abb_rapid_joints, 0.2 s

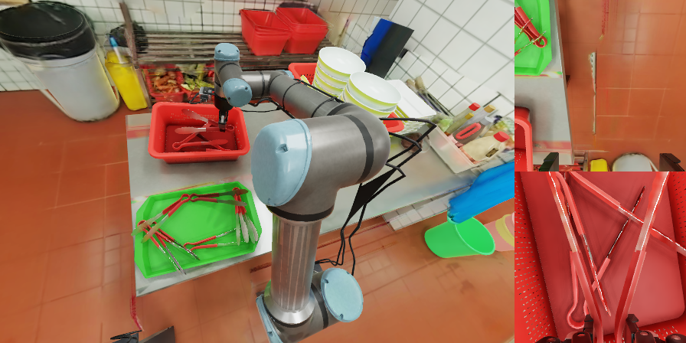R joints 90 -59 80 -111 -90 110, 687 -168 137, 1 0 -100, 94 -35 0, 29. L joints 73 -126 111 -102 -82 -16, 373 362 435, 47 0 -88, -1 100 -1, 87. Camera 82 0 776, 47 -31 -83, -32 -93 17
T_ROB_R: MoveAbsJ [89.8,-58.8,79.6,-110.9,-89.6,110.0], vmax, fine, tool0;
T_ROB_R: g_MoveTo 28.9;
T_ROB_L: MoveAbsJ [72.9,-125.8,110.7,-101.9,-81.9,-16.0], vmax, fine, tool0;
T_ROB_L: g_MoveTo 87.3;

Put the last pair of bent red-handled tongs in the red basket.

T_ROB_R: MoveAbsJ [89.9,-55.8,84.5,-118.6,-89.7,110.1], vmax, fine, tool0;
T_ROB_R: g_MoveTo 0.0;
T_ROB_L: g_MoveTo 87.4;
